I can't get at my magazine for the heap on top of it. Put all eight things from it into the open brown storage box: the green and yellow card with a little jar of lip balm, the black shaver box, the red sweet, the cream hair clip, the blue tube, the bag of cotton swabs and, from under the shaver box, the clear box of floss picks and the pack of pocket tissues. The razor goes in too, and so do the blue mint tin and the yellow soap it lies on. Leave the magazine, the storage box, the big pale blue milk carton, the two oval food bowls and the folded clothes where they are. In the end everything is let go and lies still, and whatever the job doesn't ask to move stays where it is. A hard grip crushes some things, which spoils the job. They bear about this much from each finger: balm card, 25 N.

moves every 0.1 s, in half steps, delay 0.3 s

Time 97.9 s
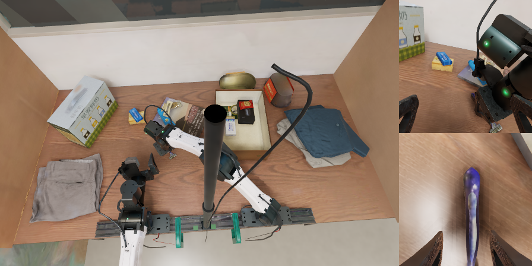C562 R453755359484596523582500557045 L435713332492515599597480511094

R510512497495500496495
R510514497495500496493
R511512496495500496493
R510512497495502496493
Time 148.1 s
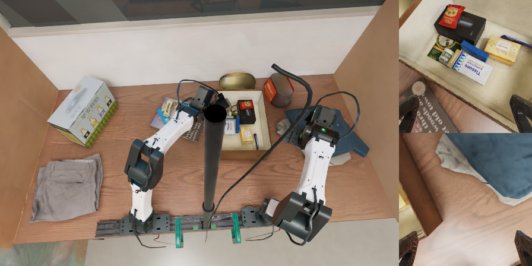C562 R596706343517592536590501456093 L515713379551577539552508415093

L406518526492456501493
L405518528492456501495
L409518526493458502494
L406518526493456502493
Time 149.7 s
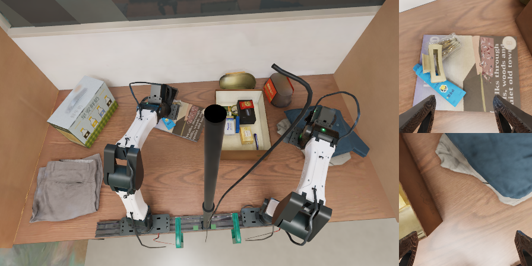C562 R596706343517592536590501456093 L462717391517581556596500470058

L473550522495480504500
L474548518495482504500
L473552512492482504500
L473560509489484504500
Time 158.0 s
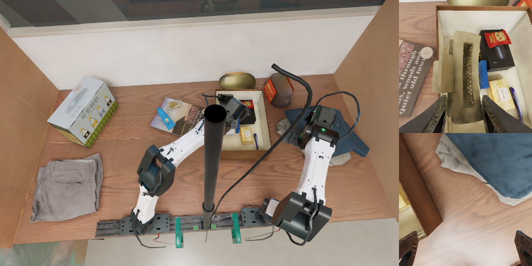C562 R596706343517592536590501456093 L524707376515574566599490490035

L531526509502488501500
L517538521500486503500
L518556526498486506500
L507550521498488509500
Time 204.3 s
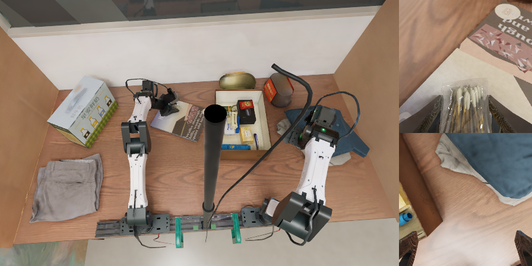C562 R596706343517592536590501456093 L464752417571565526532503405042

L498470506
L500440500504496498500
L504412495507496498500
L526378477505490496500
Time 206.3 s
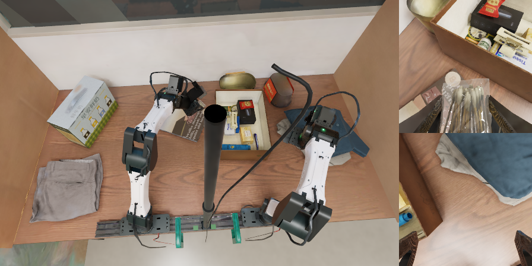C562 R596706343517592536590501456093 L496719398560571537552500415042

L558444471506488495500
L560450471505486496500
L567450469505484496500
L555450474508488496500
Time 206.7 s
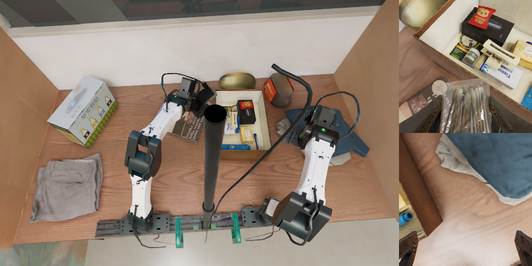C562 R596706343517592536590501456093 L506716393557572540556501417042

L556448477509488495500
L562446479511486493500
L570446478511484493500
L558446484511488493500
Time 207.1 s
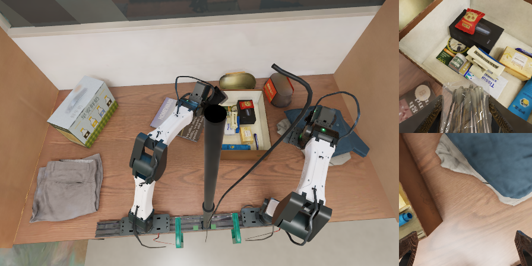C562 R596706343517592536590501456093 L517716388553574540560500420042

L563448488511488493500
L569456493511486493500
L576470490509484495500
L561488489505488496500
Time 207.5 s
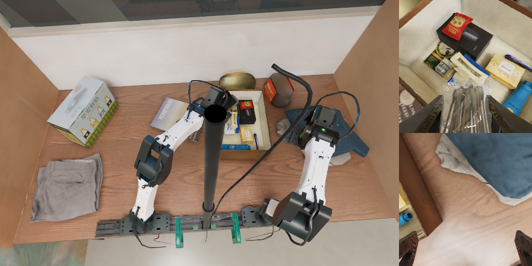C562 R596706343517592536590501456093 L526716383550575543563502423042

L561504489501488498500
L563508493502486497500
L572510495504486498500
L556504496504488498500
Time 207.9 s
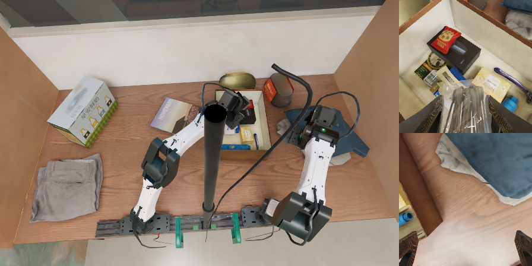C562 R596706343517592536590501456093 L538714379549573547566504425042

L552514498504490495500
L549524505504488495500
L557538508504486495500
L544526509505490494500
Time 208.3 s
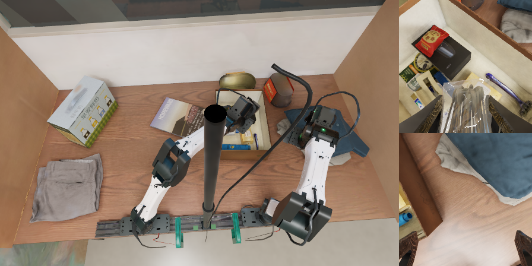C562 R596706343517592536590501456093 L547719377545575549570505428042

L537530508506492492500
L529528515507492491500
L521542516505492494500
L514544508501494498500
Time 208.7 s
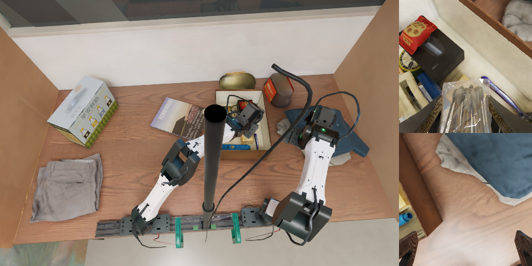C562 R596706343517592536590501456093 L553728377541576550573506431042

L510542503
L512532504
L512528504
L507532501
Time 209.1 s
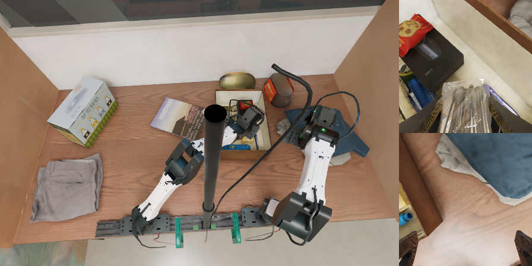C562 R596706343517592536590501456093 L556735379541574553575506434042

L506534499
L504526498
L503522500501498498500
L503522500
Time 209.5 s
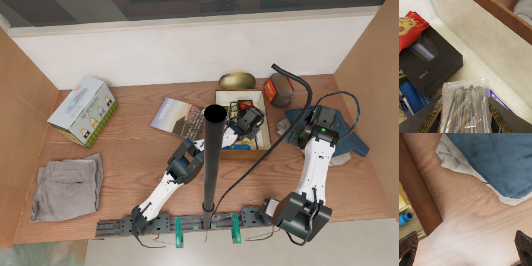C562 R596706343517592536590501456093 L557738381542573554575506434042

L503524500
L501530498
L502524497
L502518497
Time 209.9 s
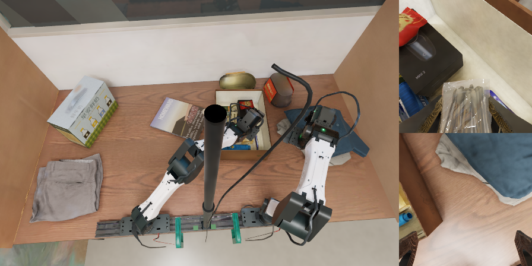C562 R596706343517592536590501456093 L557740381542573555575506435041

L501510498
L502508497
L502508497
L502508497
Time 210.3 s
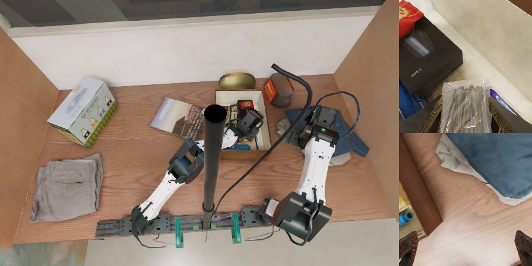C562 R596706343517592536590501456093 L557743381541573554576506435041

L502506497
L502502497
hold
hold
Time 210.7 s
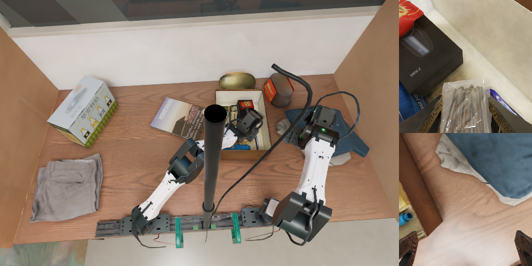C562 R596706343517592536590501456093 L557743381541573555576506435041

L500500500500498500522
L502500501500498500522
L502500501500498500512
hold
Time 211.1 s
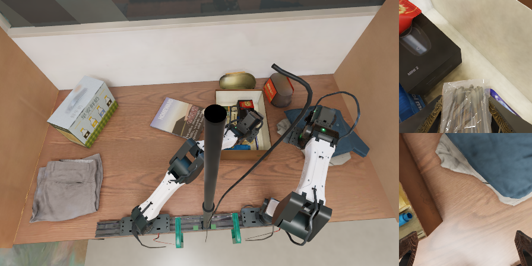C562 R596706343517592536590501456093 L557744381541573555576505435046

hold
L502494501
L502494501
L502494501
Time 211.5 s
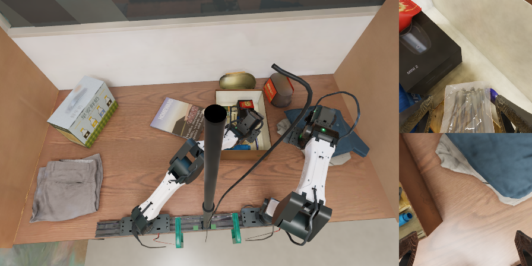C562 R596706343517592536590501456093 L557744381541573555576506436063

L502494501
L502494501
L502494501
L502494501
L502494501
L502494501
L502494501
L502496501
L502496501
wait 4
L500474497
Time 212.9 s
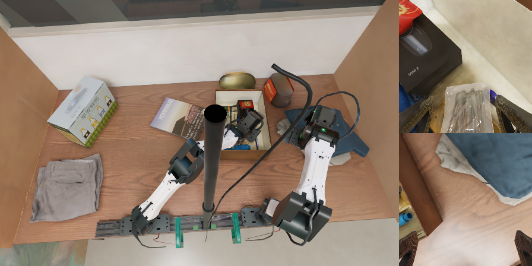C562 R596706343517592536590501456093 L557743381541573555577506436063

L501446493497500500500
L494402488494500501500
L493362487495500496500
L479334481495502494531
L489352489500502487531
L479344484498504486514
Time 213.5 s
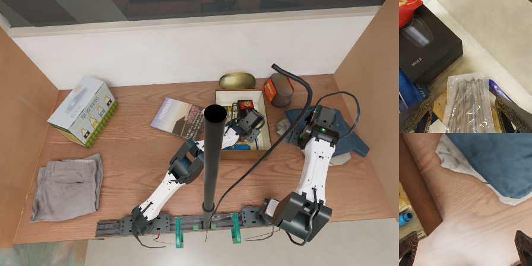C562 R596706343517592536590501456093 L555741378535579550576507436063

L452360470492504491500
L428364459488504496500
L419364468491504493500
L418374469493504492500
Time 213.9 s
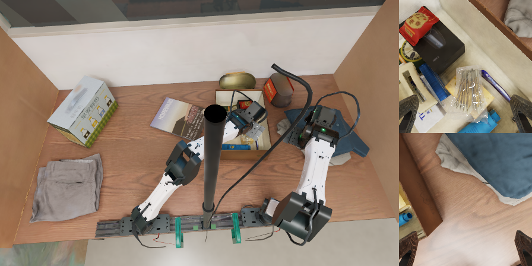C562 R596706343517592536590501456093 L551724374533583545576506435093

L446410481498504493500
L473448486499506494500
L489480491500506497500
L492486494500506497500
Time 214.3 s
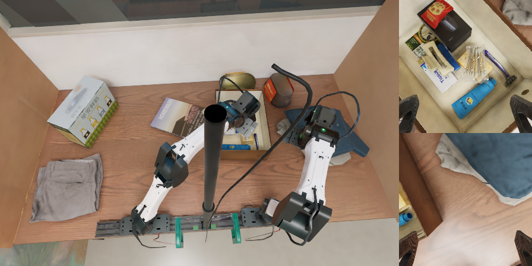C562 R596706343517592536590501456093 L539708368531586539576502435093

L491486495500506497500
L491486495500504497500
L491486495
L491488498
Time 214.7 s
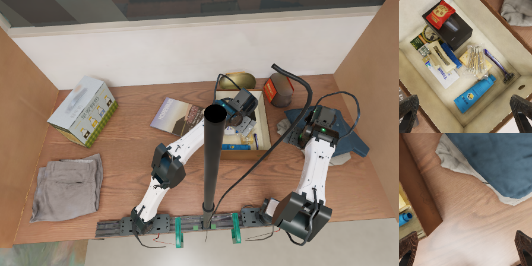C562 R596706343517592536590501456093 L538705367532586539576501435093

L494490498
L497496500
hold
hold
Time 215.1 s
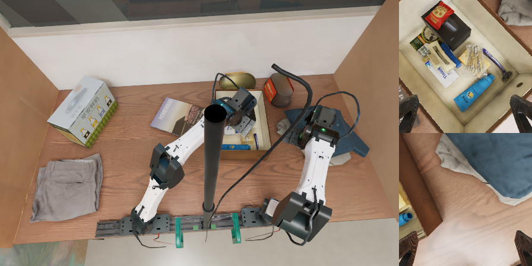C562 R596706343517592536590501456093 L537703367534586538575500434093

hold
hold
hold
hold
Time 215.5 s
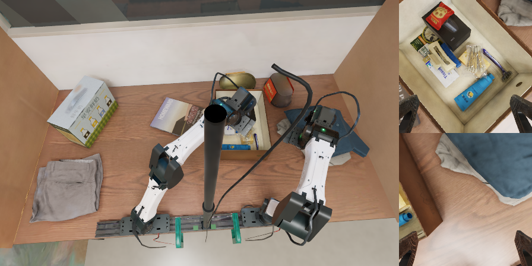C562 R596706343517592536590501456093 L537703367534586538575500433093

hold
hold
hold
hold
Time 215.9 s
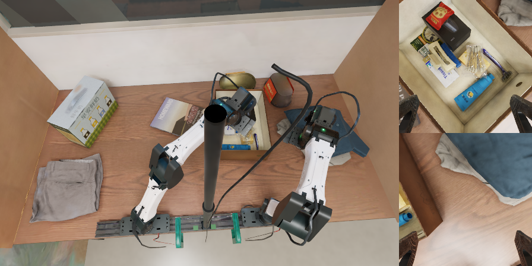C562 R596706343517592536590501456093 L537703367534586538575500433093

hold
hold
hold
hold
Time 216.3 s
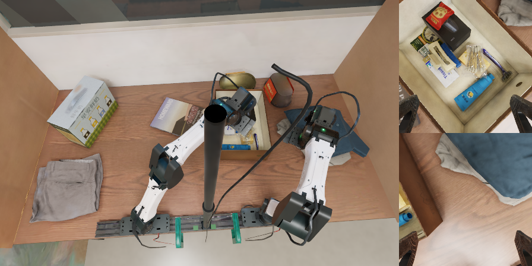C562 R596706343517592536590501456093 L537703367534586538575500433093

done
